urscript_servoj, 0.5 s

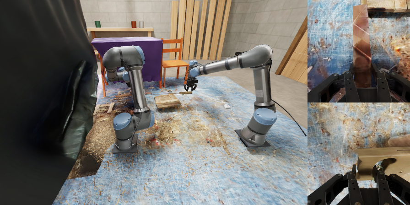R joints -46 -115 -91 -69 93 -136, 528 -136 170, -9 -1 -100, 3 100 -2, 39. L joints -71 -116 -101 -57 68 102, 621 435 121, 5 -38 -92, -99 -11 -1, 42. Camera -596 306 780, 84 -5 -54, -6 -100 0
servoj([-0.8091, -2.0026, -1.5827, -1.2048, 1.6221, -2.3669]) # right
rq_move(142) # right
servoj([-1.2465, -2.0163, -1.7699, -1.0034, 1.1864, 1.7829]) # left
rq_move(131) # left

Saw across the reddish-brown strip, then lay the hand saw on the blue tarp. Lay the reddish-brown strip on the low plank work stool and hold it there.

servoj([-0.8258, -2.0048, -1.6121, -1.1518, 1.6800, -2.2922]) # right
rq_move(254) # right
servoj([-1.2463, -2.0127, -1.7699, -1.0055, 1.1853, 1.7831]) # left
rq_move(250) # left
